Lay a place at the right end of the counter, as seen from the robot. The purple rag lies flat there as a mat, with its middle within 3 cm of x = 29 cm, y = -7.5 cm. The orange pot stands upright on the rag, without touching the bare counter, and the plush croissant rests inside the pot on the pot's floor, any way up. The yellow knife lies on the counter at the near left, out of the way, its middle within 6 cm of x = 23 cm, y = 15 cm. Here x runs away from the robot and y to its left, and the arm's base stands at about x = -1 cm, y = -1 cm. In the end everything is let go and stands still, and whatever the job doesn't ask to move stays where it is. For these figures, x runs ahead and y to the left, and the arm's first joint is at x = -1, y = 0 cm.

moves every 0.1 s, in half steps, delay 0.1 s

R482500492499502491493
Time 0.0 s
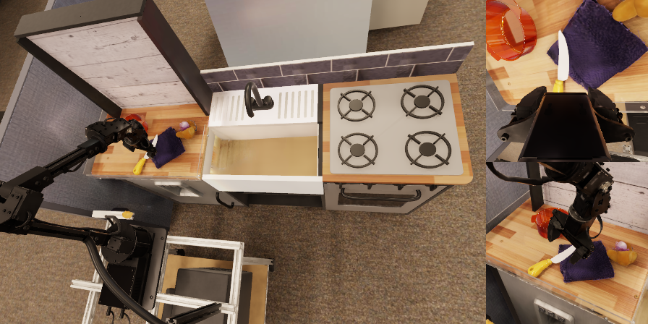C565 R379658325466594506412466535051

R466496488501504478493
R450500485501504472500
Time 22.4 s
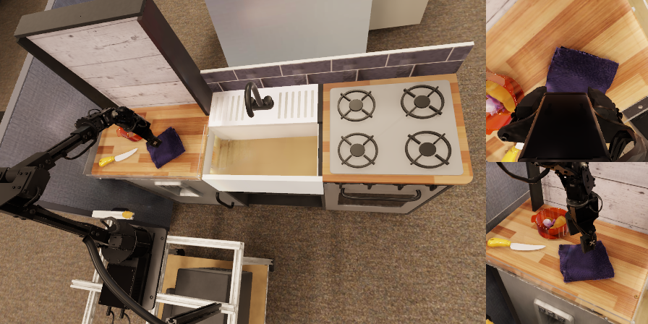C565 R384662335507599507426500568051

R507514488493498506500
R507512490494498504500
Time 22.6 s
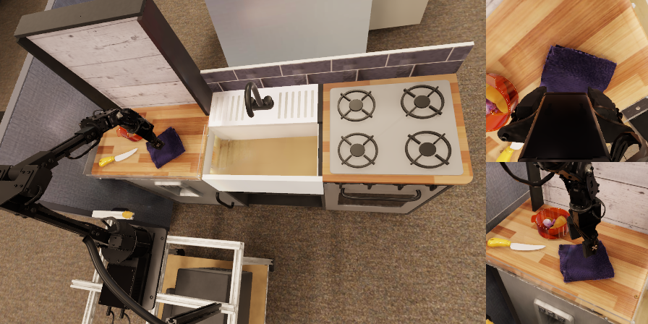C565 R385663334505600505426500567051

R505512489493498506500
R505512489493500506500
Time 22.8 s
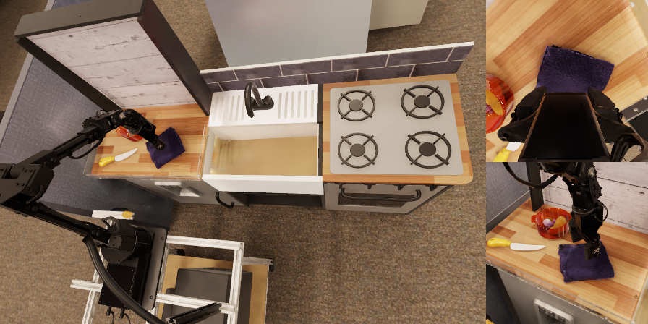C565 R386664333504600504426501567051

R504508491496498505500
R501506492496498505500
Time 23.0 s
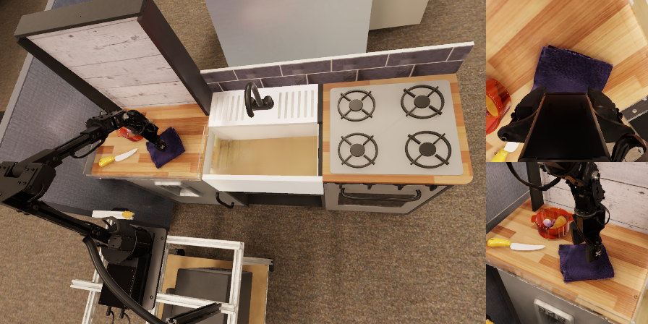C565 R387665333503600502426501567051

R501504494
R497502497
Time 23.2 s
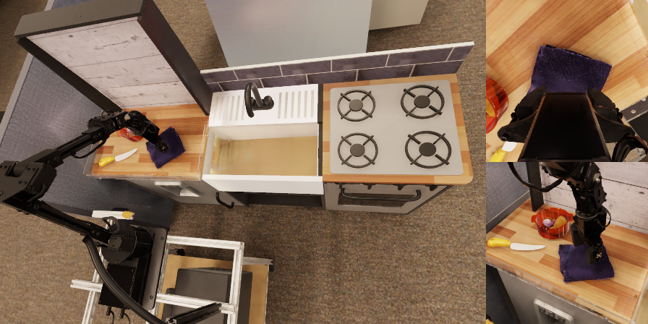C565 R387665332502600502425501567051

R497500497
R497500497
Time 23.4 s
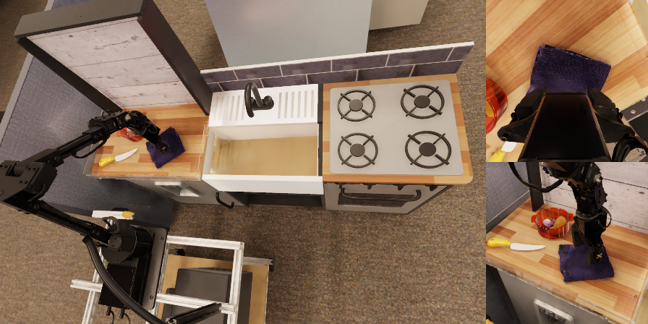C565 R388666332502600502426501567051

R497500497
hold
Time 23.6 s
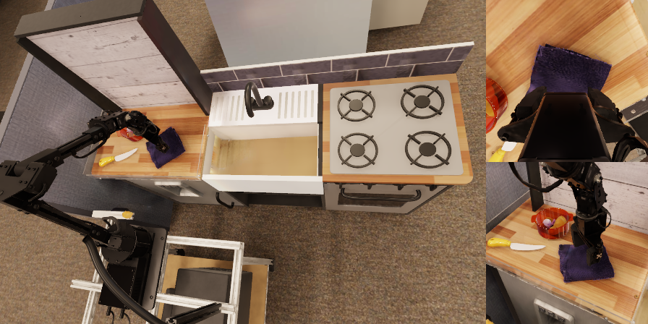C565 R387666332502600501425501567051

hold
hold
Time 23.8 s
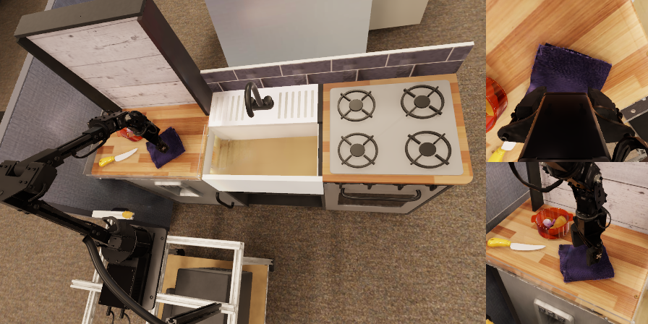C565 R387666332502600501425501566051

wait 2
R500518504501498498500
R501536509503496497500
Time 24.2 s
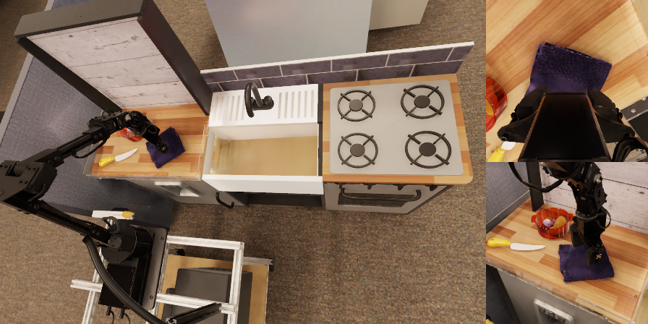C565 R387666332501600500425501566051

R518536508
R532524507
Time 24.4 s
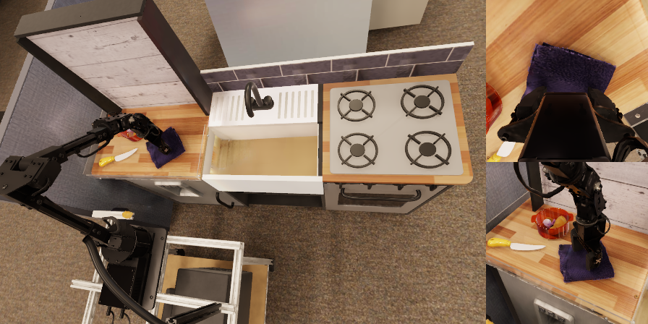C565 R388670332501600499424502565051

R527512507503502499500
R530510506
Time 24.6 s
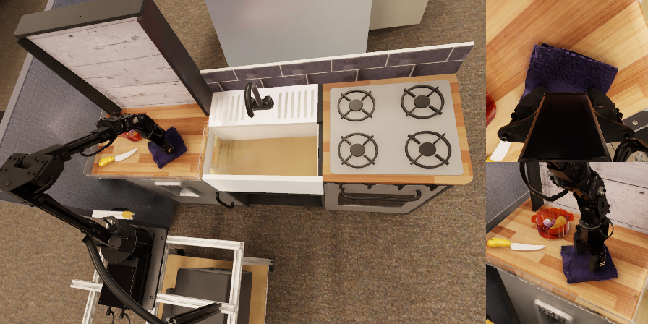C565 R390671332502600500424501565051

R529508504
R530508502
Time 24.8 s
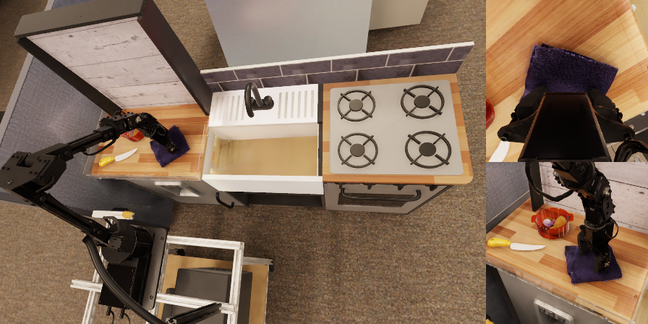C565 R392671333502600501424501565051

R524508504
R523508503
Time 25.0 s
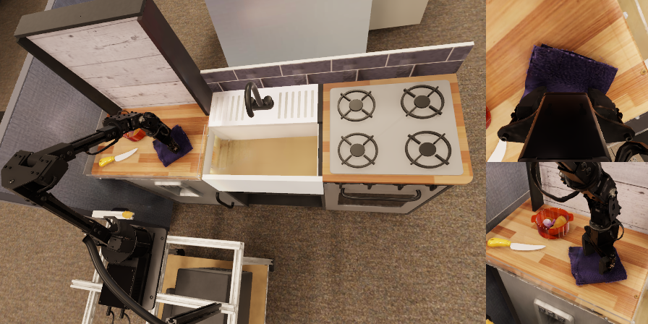C565 R394671333502600501424501565051

R522510501
R522510501
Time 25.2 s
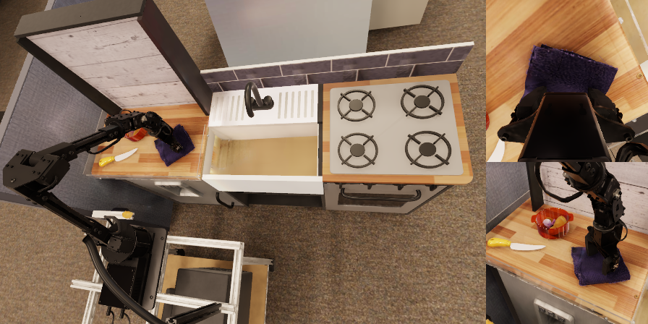C565 R396671333502600501424501565051

R522508501
R515508500
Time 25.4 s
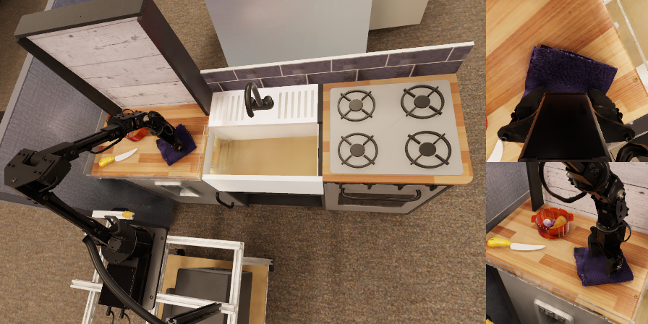C565 R397671333502600502424501565051

R509508499
R506508501
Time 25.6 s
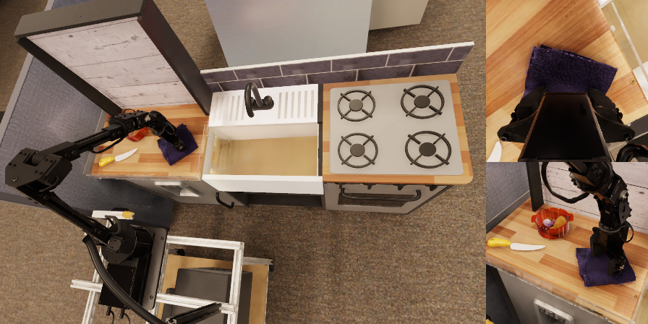C565 R398671333502600502424501565051

R504508500
R504508500
R504508500
R504506500
R504506500
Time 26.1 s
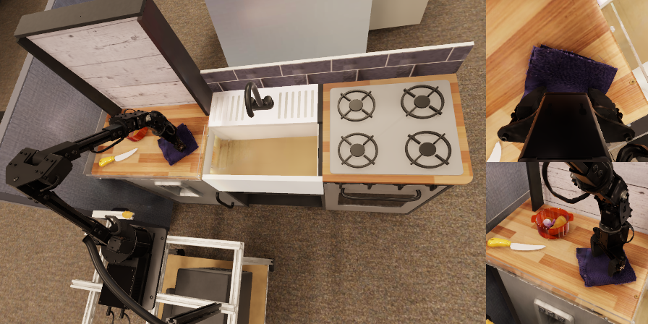C565 R398671334502600502424501565051

R503504499
R501504498
R500504500
R501504498
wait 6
R497472503501502498500
R491440505
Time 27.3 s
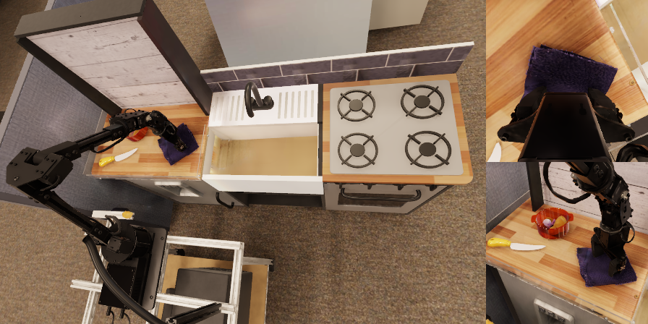C565 R398671334502600502424501565051

R465416522502506496467
R441400540505512493467
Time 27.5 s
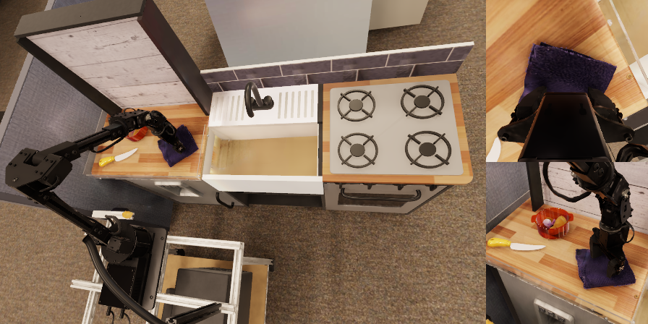C565 R397668332501600496427503568044

R428422552507504494481
R426450546506502496500
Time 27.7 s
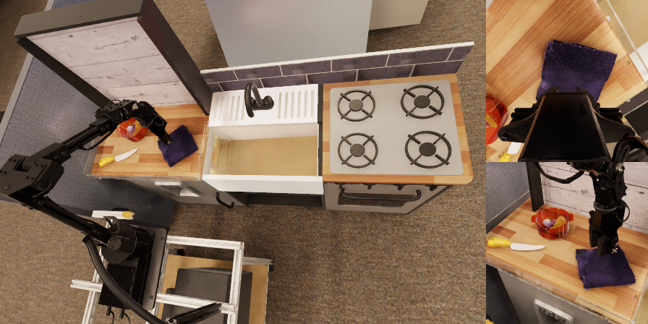C565 R390660337502600497431504572019

R428464541502502496500
R454472526
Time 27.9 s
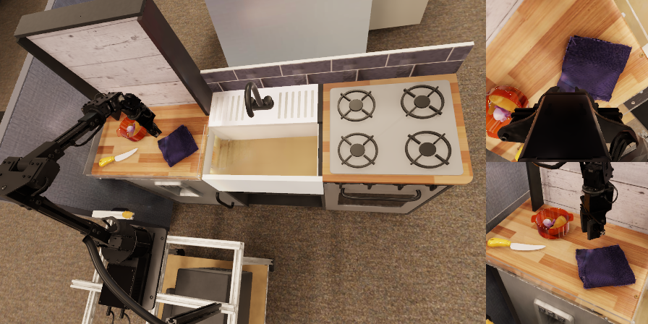C565 R386657340503600497433504574019

R452482525502500496500
R440480533502506496500
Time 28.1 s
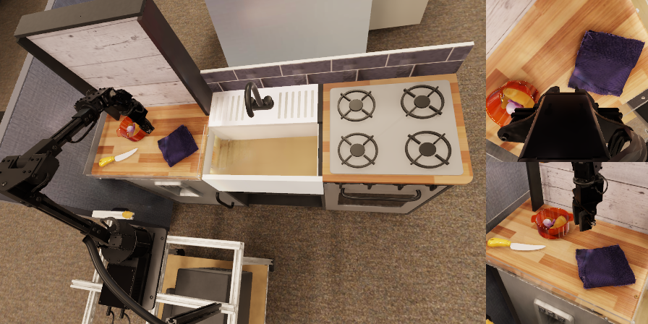C565 R382656342503600496433505574019

R428478541503504497500
R445482526
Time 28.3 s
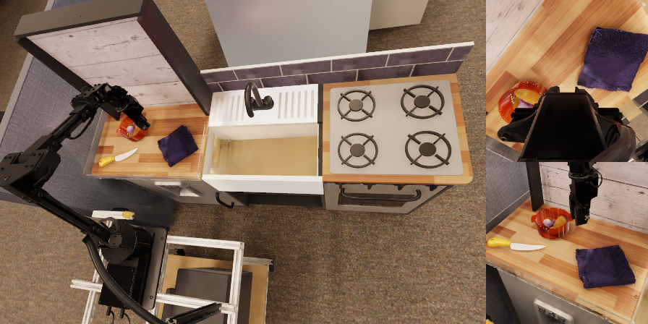C565 R377656346504600496436506577019

R448486525503500499500
R436488531501506498500
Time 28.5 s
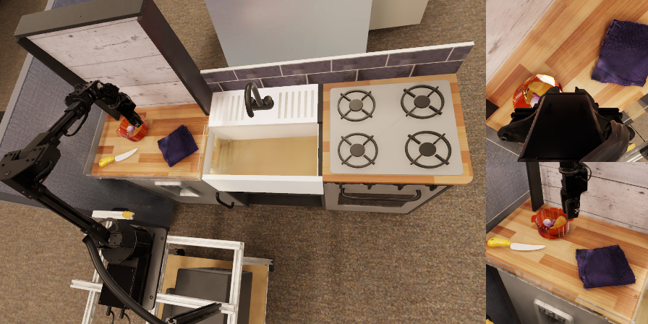C565 R372656349504600496436506577019

R433488534503504499500
R443488521503500499500
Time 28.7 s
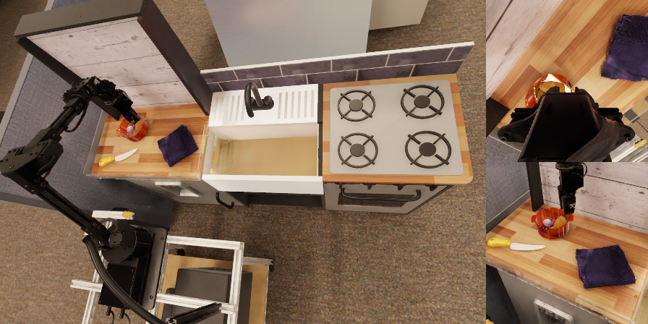C565 R367656352505600495439507579019

R455492518
R461498516503502499500
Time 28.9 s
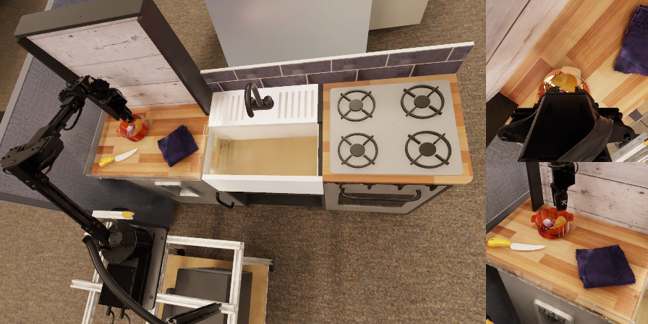C565 R363657354505600495439507579019

R461500514501502498500
R465496511
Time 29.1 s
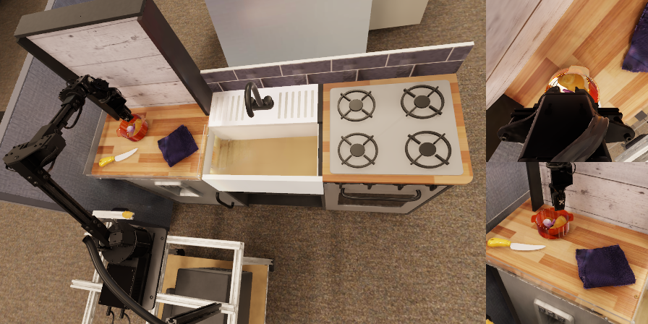C565 R360659356505600495441507580019

R472490510503500499500
R475488507
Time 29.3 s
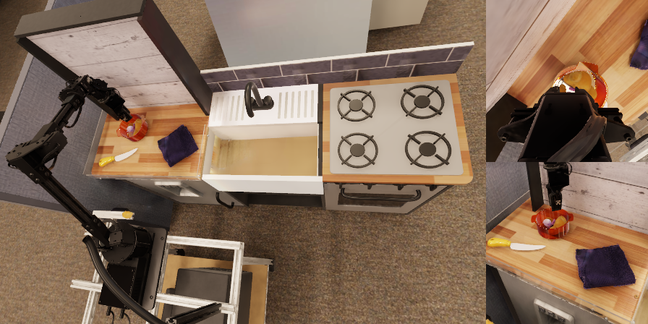C565 R358660357505600494441508580019

R475486507504502500500
R475488507
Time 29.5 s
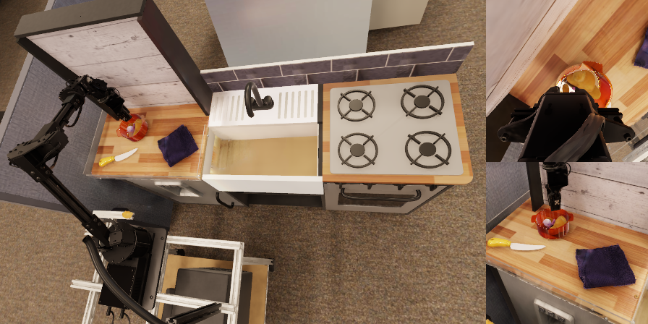C565 R357661358506600494442508581019

R475488507
R475486507502500501500
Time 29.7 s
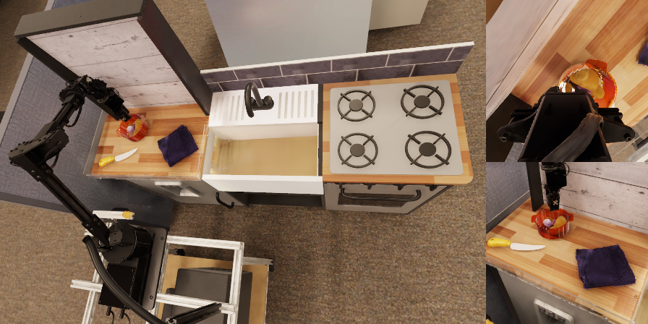C565 R356662358506600494442508581019

R481484505
R485482500
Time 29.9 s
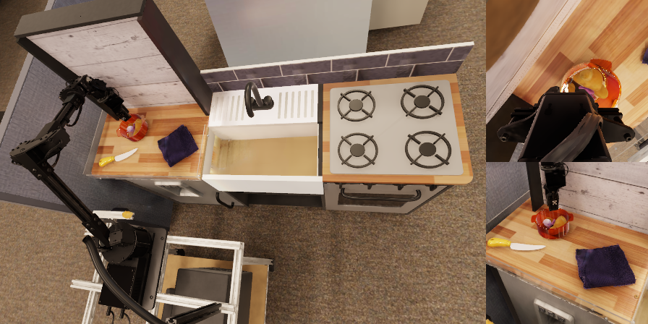C565 R355662359506600493442509581019

R487478501
R487478501
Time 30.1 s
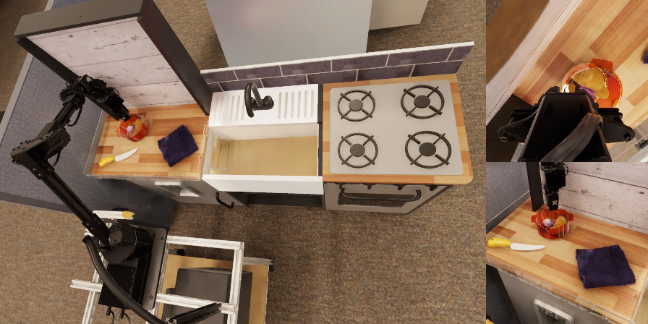C565 R355662359506600493442509581019

R487480499
R487480499
R489482500
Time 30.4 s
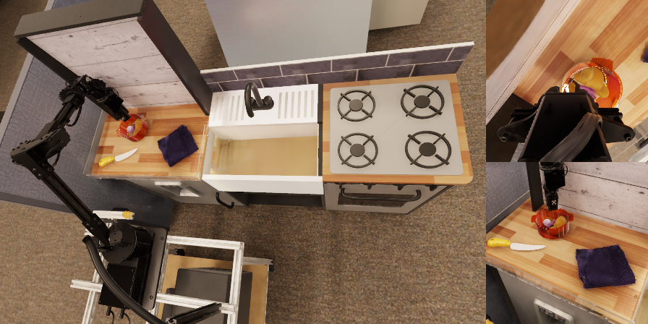C565 R355662359506600493442509581019

R493488501
R497490501
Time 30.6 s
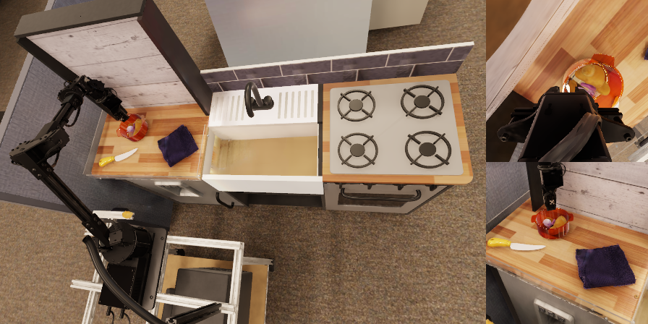C565 R354662359506600493442509581019

R497492501
R497494501
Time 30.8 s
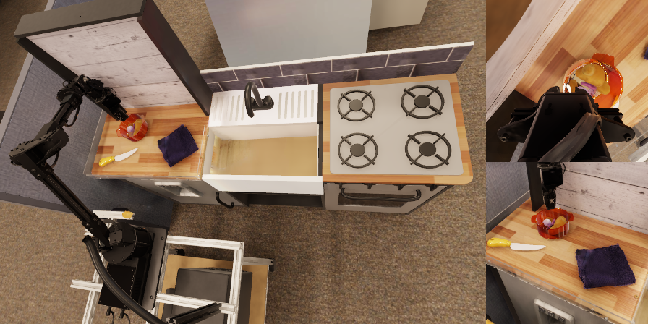C565 R354661359506600493442509581019

hold
hold
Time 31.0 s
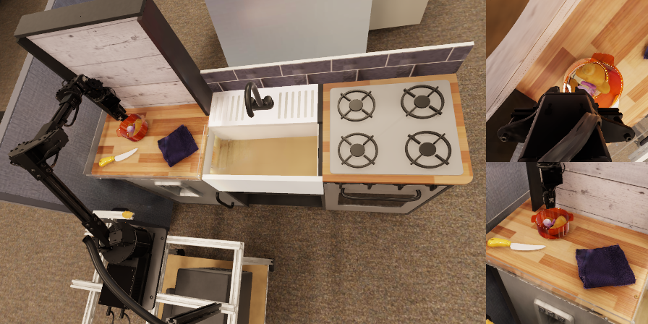C565 R353661359506600494442509581019

hold
R502516496
R501536492
R501540492
R503540493496500498500
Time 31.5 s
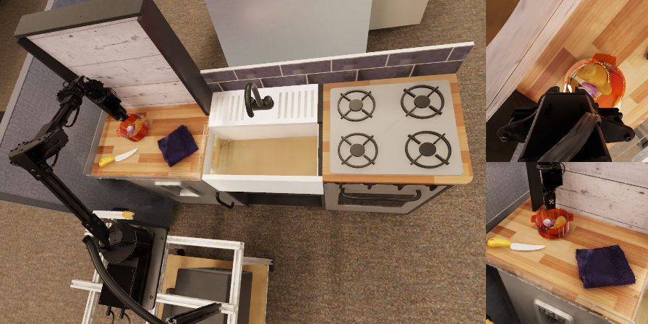C565 R353663359506600495442507581019

R503526497498500499481
R502520496498500499481
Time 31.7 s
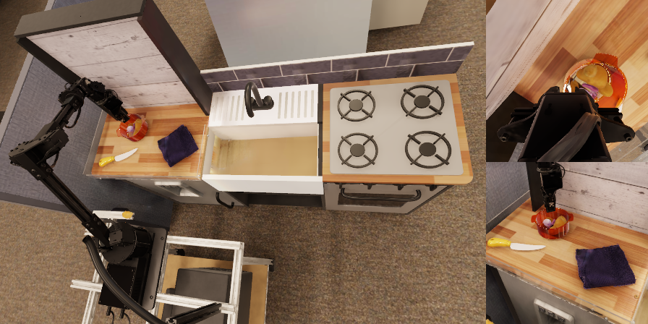C565 R353664359505600495442507581013

R502516496498500499494
R501516498498500499495
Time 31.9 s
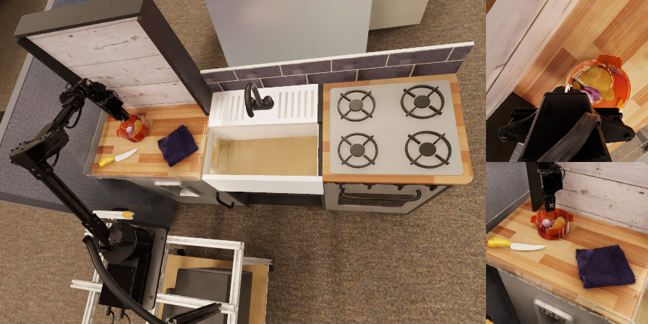C565 R353664359506600495442507581006

R501516498498500499495
R502514496
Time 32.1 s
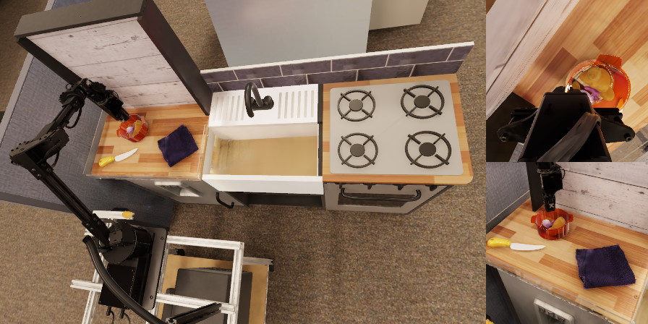C565 R353664359506600495443507582006

R499472502503500499495
R500432504
R499442506
R499466506506500501495
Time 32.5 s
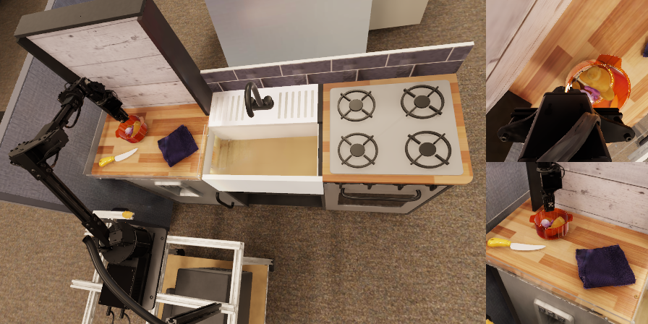C565 R354662358506600493443510582006

R501482503
R501486503
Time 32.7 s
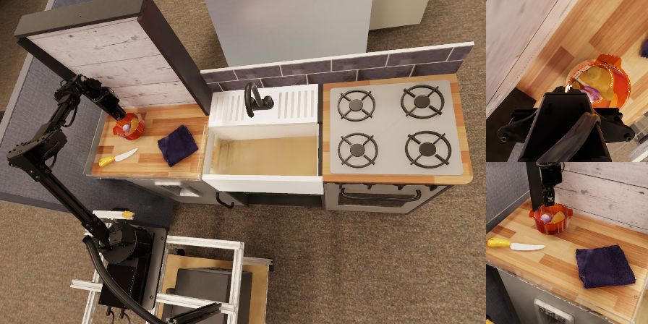C565 R353660358506600494443508582006

R501486503
R501486503
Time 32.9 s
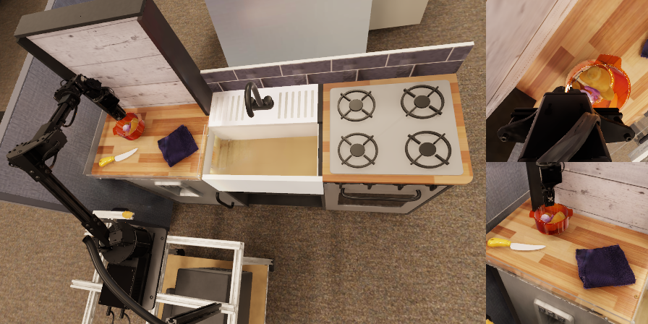C565 R353660358506600494443508582006

R502490501
R500494500
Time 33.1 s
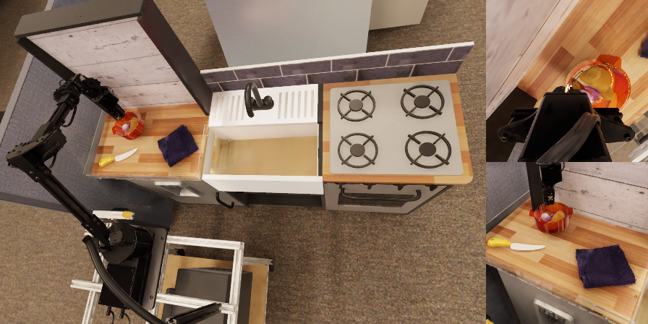C565 R353659358506600495443507582006

R500496500
hold
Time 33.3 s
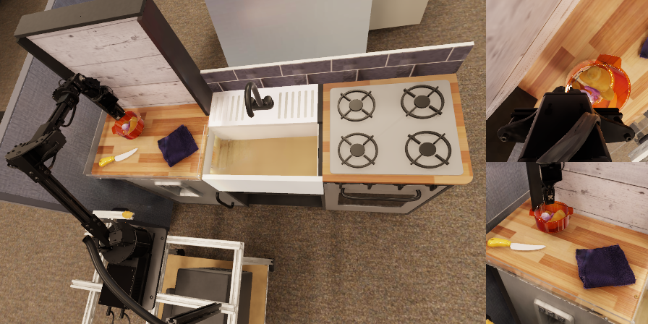C565 R353659359506600495443507582006

hold
R527496488
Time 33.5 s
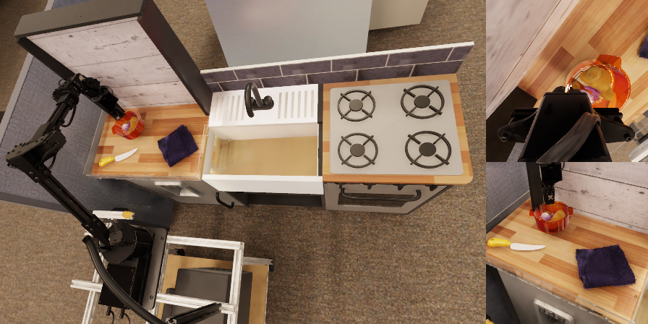C565 R353659358506600495443507582006

R554496475
R545496480500500500495
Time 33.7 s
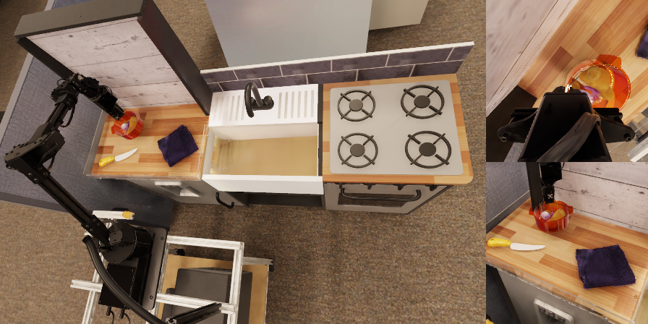C565 R355657357506600495443507582006

R557500483
R562498477
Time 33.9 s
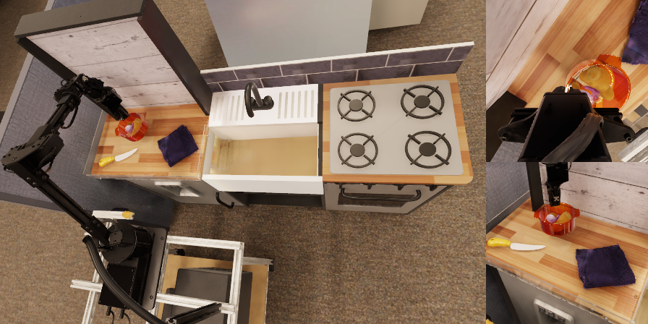C565 R360657355506600494443508582006

R572496470
R555496482
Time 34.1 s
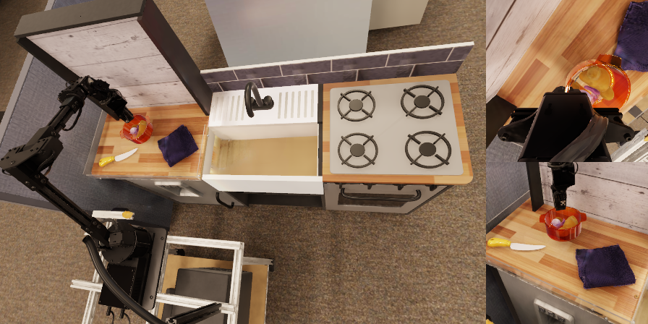C565 R367656351506600494443508581006

R554500482
R561504474
